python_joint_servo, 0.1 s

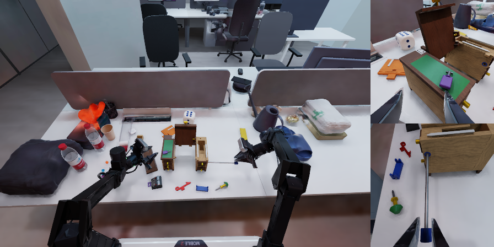R joints -13 122 105 -87 -49 -105, 391 -260 129, -1 78 -63, 100 -5 -8, 14. L joints 0 87 45 23 45 16, 414 180 175, 66 -71 -25, -74 -67 -1, 50. Camera -57 29 865, 69 -2 -72, -2 -100 1
right.servo_j([-0.232, 2.132, 1.829, -1.519, -0.860, -1.837])
right.gripper.move(0.014)
left.servo_j([0.008, 1.525, 0.791, 0.407, 0.791, 0.287])
left.gripper.move(0.050)

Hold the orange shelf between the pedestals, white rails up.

right.servo_j([-0.289, 2.120, 1.810, -1.510, -0.809, -1.873])
right.gripper.move(0.008)
left.servo_j([0.042, 1.643, 0.911, 0.358, 0.780, 0.324])
